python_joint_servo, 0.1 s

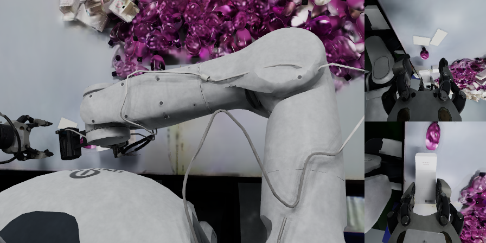R joints -12 -85 -16 -100 -20 -1 61, 199 132 88, -12 32 -94, 98 21 -5, 51. L joints 30 6 5 -125 -115 39 18, 194 330 92, 1 -29 -96, 100 1 1, 68. Camera 154 -194 854, 11 21 -97, 2 -98 -21
right.servo_j([-0.201, -1.479, -0.276, -1.751, -0.355, -0.018, 1.063])
right.gripper.move(0.051)
left.servo_j([0.525, 0.112, 0.088, -2.184, -2.005, 0.676, 0.312])
left.gripper.move(0.068)

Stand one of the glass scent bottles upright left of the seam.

right.servo_j([-0.204, -1.422, -0.260, -1.786, -0.365, -0.072, 1.060])
right.gripper.move(0.047)
left.servo_j([0.529, 0.088, 0.094, -2.196, -2.023, 0.661, 0.339])
